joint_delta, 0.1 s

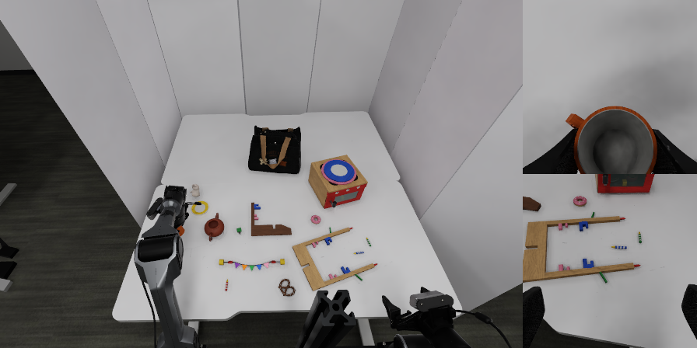R joints -3 0 -28 5 66 -11, 101 -285 237, 83 12 -55, 17 -98 5, 101. L joints 8 112 -86 14 64 -71, 394 416 104, 1 23 -97, 96 -29 -6, 48. Camera -129 78 961, 68 1 -73, 0 -100 -2

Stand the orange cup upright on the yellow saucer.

L443593410649463424488
